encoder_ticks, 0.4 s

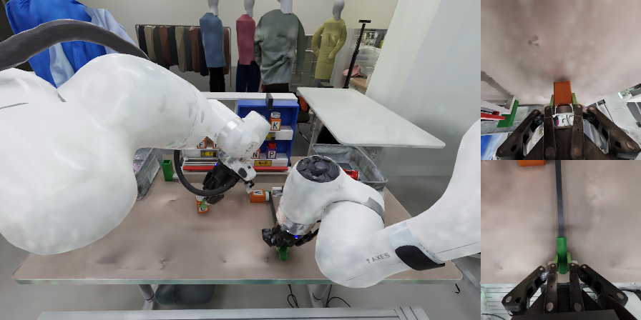R joints 47 -12 -3 -159 -20 155 64, 303 -124 20, 21 1 -98, 2 -100 -1, 20. L joints -69 33 34 -95 3 96 40, 461 124 47, -16 55 -82, -96 -27 0, 39. Camera -58 15 561, 83 -3 -55, -2 -100 2
2582,1907,2017,236,1824,3809,2771,20,1266,2425,2433,962,2085,3139,2507,39

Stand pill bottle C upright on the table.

2589,1885,2032,215,1824,3803,2793,0,1268,2430,2432,957,2084,3147,2505,0
